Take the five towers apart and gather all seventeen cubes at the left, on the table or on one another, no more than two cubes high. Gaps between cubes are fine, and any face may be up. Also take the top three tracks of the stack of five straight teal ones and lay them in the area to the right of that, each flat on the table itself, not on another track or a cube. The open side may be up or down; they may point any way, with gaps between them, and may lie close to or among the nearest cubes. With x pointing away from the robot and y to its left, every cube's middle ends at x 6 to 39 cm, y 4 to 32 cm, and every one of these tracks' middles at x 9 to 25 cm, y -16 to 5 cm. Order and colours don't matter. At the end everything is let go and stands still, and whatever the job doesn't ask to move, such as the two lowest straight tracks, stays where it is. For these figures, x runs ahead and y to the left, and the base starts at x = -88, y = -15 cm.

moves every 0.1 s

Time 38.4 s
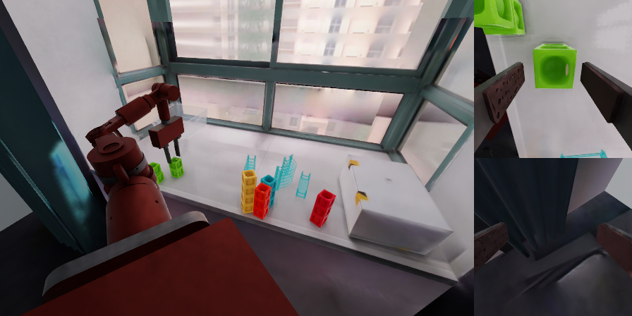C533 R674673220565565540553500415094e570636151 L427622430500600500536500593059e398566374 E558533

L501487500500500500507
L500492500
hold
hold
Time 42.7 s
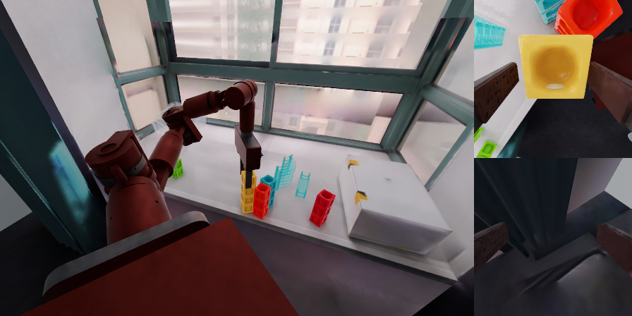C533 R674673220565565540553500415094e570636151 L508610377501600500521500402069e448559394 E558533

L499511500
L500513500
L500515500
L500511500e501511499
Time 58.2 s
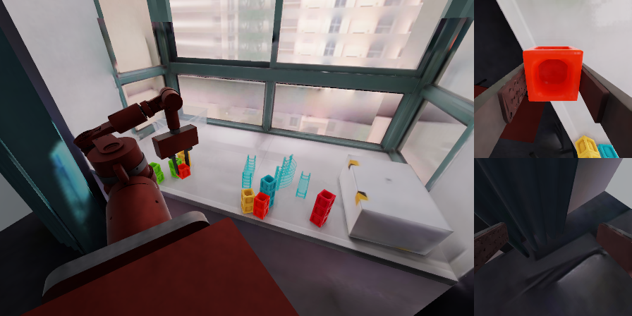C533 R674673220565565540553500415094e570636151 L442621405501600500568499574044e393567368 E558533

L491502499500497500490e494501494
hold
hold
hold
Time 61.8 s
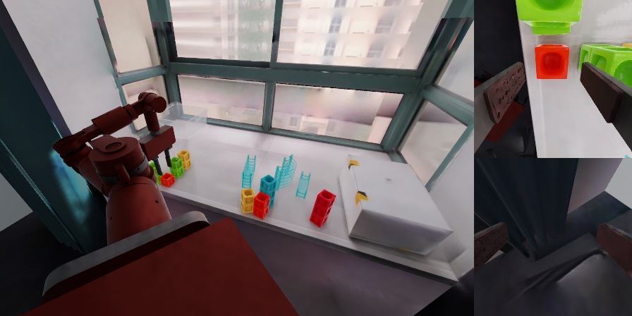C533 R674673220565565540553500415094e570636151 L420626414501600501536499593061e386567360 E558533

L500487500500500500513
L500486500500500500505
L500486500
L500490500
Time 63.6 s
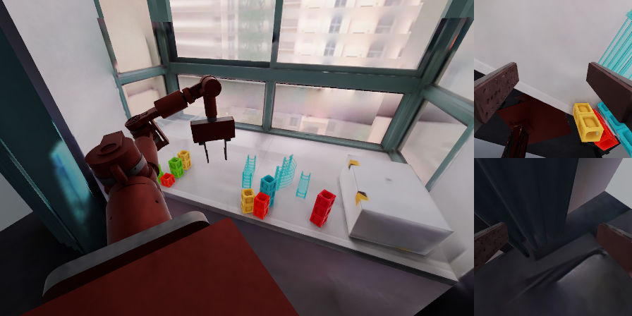C533 R674673220565565540553500415094e570636151 L483613413505600498599495513069e424562389 E558533

L585485467502546500500e568486520
L578485462502544500500e567484513
L569485459502541500500e563484507
L559487458502538501500e559485501
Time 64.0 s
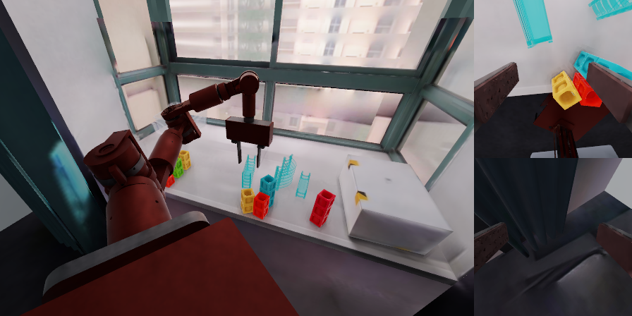C533 R674673220565565540553500415094e570636151 L515607397503600498587496451069e450556394 E558533

L548489461502533501500e551486497
L537491466502527501500e542488495
L526493474502519501500e531491495
L514496485501511501500e518495496
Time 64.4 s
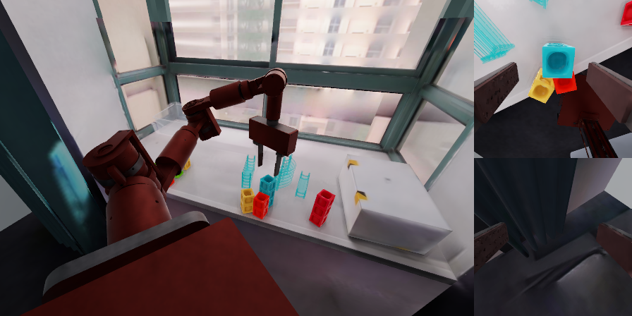C533 R674673220565565540553500415094e570636151 L529603384502600500565499424069e466552393 E558533

L505499495500504501500e507498498
hold
hold
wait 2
L500506500
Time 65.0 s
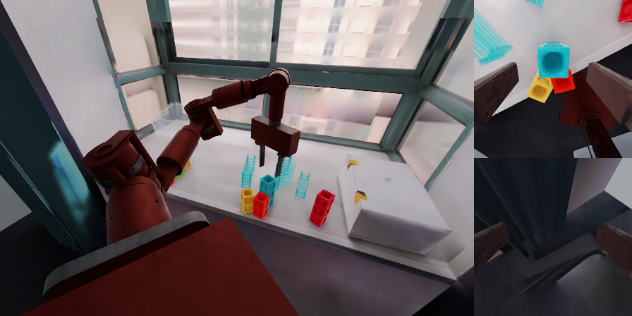C533 R674673220565565540553500415094e570636151 L529603384501600500564500423069e468551392 E558533

L500512500
L499515500
L499515500
L500514500
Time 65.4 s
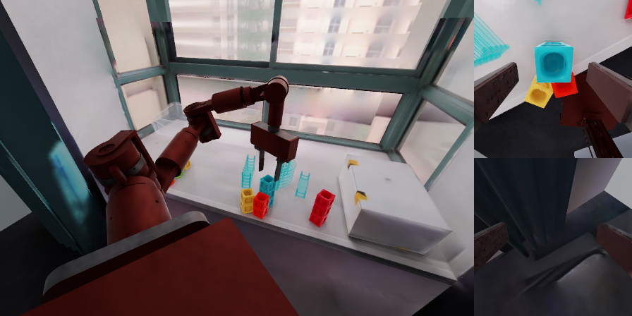C533 R674673220565565540553500415094e570636151 L529609383501600500563499423069e467554393 E558533

L500514500
L500510500
L500510500
L500513501
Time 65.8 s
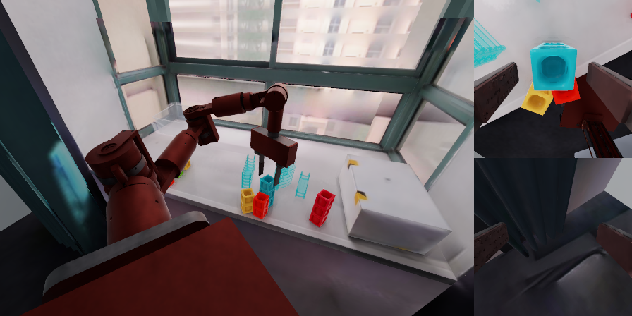C533 R674673220565565540553500415094e570636151 L529614383501600500563499423069e466556393 E558533

L499515501
L499515500
L500515500
L500514500
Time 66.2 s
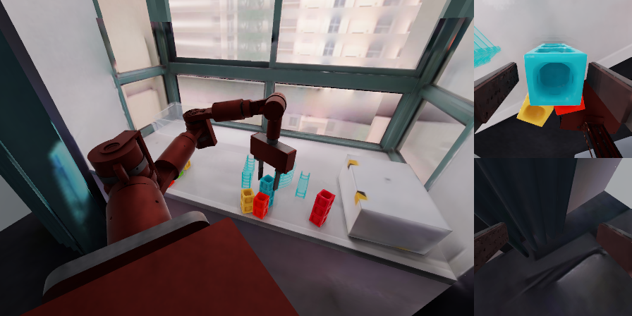C533 R674673220565565540553500415094e570636151 L529620384501600500564499423069e465559393 E558533

L500510500
L500510500
L500511500
L499511500
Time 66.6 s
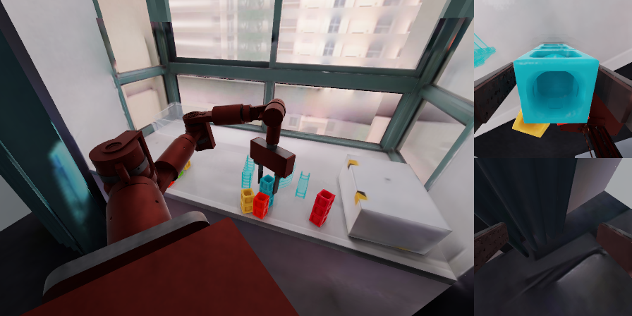C533 R674673220565565540553500415094e570636151 L529624383500600500564500423069e464561393 E558533

L499510500
L500508500
L500507500500499500490
L500506500500499500490
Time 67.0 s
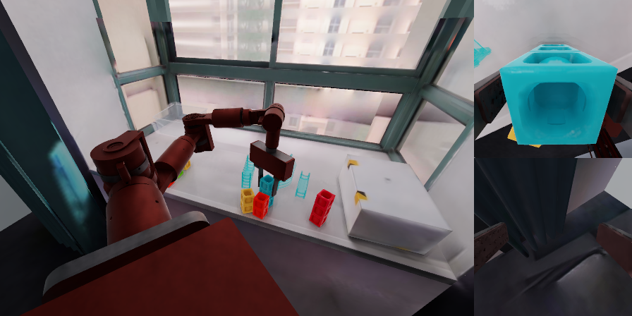C533 R674673220565565540553500415094e570636151 L529627384501600500564499423063e464563393 E558533

L500504500500500500470
L500501500500500500473
L500500500500500500488
L500500500500500500491
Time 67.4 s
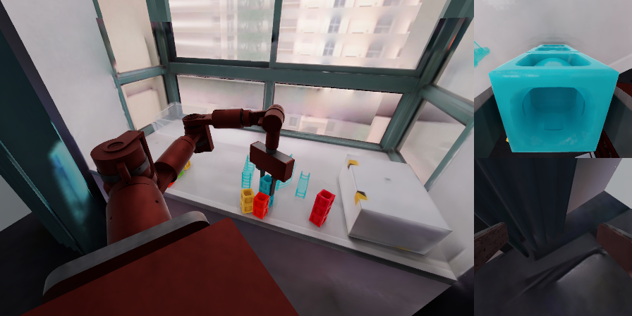C533 R674673220565565540553500415094e570636151 L529628384501600500564499423044e464563393 E558533

L500500500500500500491
L500500500500500500491
L501497503
L502492507
L502489505
L501486501
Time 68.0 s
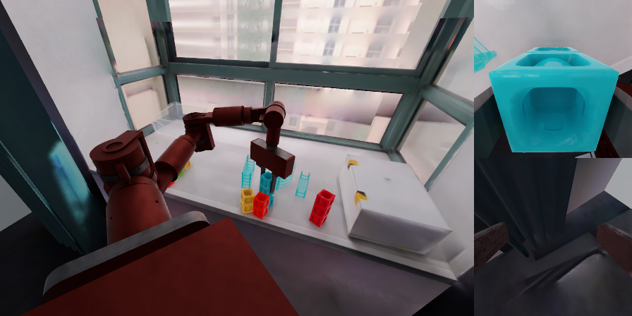C533 R674673220565565540553500415094e570636151 L529625385501600500564500423044e464562393 E558533

L500486500
L500492500
hold
hold
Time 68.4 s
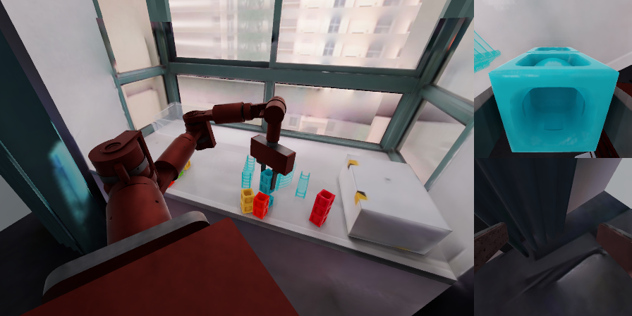C533 R674673220565565540553500415094e570636151 L529622385501600500564500423044e463560393 E558533

hold
L485484517501497500490e487494502
L448450548502489501490e459484505
L417429560501484500490e438480503
L428444540499487498490e447488499
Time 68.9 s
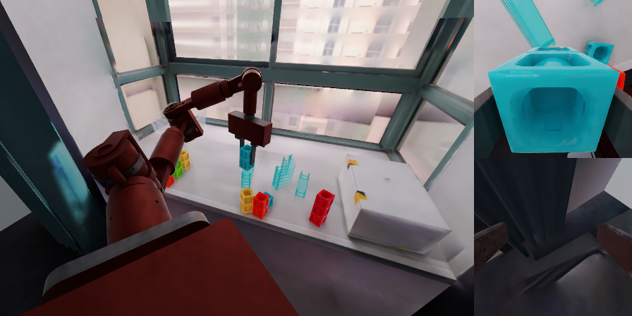C533 R674673220565565540553500415094e570636151 L506602403500600501575501434044e449555394 E558533

L467477514499494498490e476496499
L494496502
hold
hold
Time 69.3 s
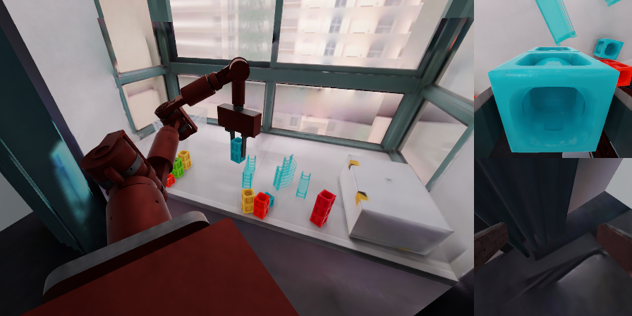C533 R674673220565565540553500415094e570636151 L501599405501600501577500436044e443555394 E558533

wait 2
L495508508498498500490e494504500
L480528529495493498490e477513497
L453553554495486496490e455522492
L419569570497481498490e441524485
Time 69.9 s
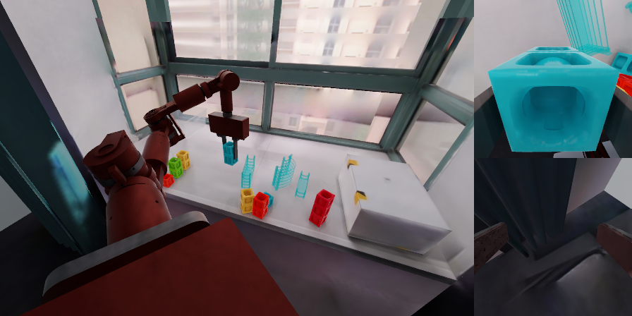C533 R674673220565565540553500415094e570636151 L488614421506600496584493446044e432560392 E558533

L390569570501480502490e440519480
L385556555504483505490e448512478
L415534531504489505490e466506484
L464513511502496503490e486502493
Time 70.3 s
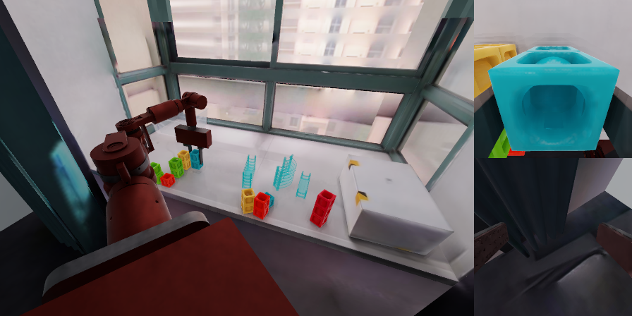C533 R674673220565565540553500415094e570636151 L449634440500600500593500464044e414564385 E558533

L493502502
hold
hold
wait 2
L500507500
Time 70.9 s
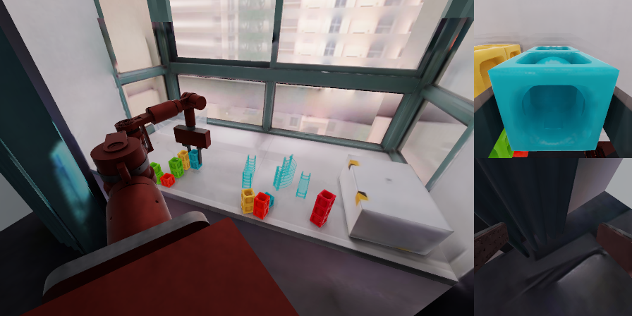C533 R674673220565565540553500415094e570636151 L449634441500600501593500464044e413564385 E558533

L500513500
L499511499
L499507499
L500506500
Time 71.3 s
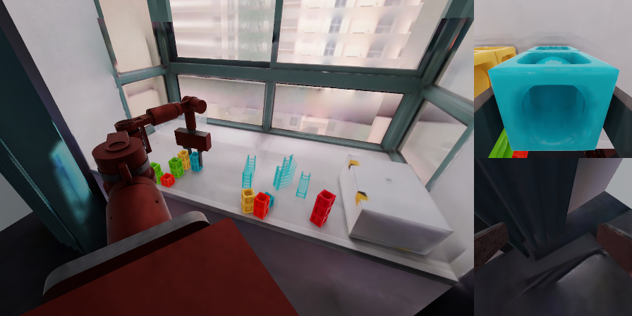C533 R674673220565565540553500415094e570636151 L449638441500600501593500464044e413565384 E558533

L500504500500500500514
L500502500500500500513
L500500500500500500506
hold
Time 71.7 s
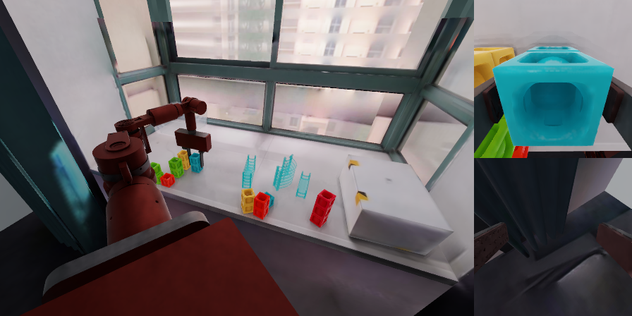C533 R674673220565565540553500415094e570636151 L450638441500600501593500464057e413565384 E558533

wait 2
L500494500
L500488500
L501486500
L500486500
